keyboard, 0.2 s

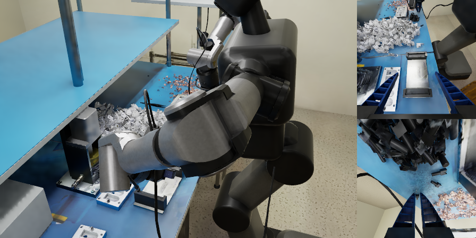R 177 742 1280, 25 94 23, -69 0 73, 11. L -70 643 732, 27 67 69, 93 0 -37, 102. Camera 755, 0 54 84, 100 0 0

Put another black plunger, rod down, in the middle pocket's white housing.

R> x11
